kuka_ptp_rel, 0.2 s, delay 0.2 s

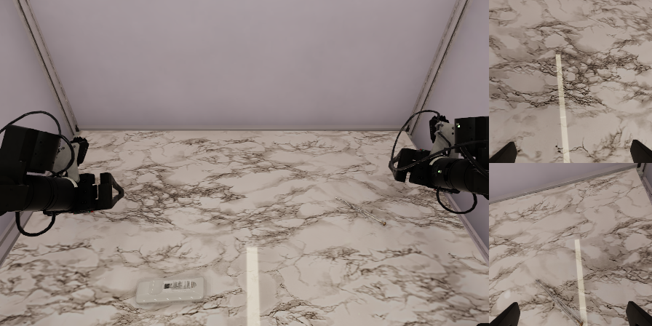R joints 5 67 44 -13 -1 14, 358 -368 170, 80 9 -59, -5 -98 -22, 90. L joints -18 61 43 -28 3 -19, 294 300 151, 65 -26 -71, -10 -96 26, 94. Camera -167 13 628, 76 -2 -64, -1 -100 1

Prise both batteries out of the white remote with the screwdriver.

R: PTP_REL {A1 -1.65, A2 1.47, A3 -2.25, A4 3.49, A5 -5.18, A6 -4.77}
R: GRIP(83.2)
L: PTP_REL {A1 0.53, A2 -1.79, A3 -3.26, A4 1.54, A5 5.50, A6 6.04}
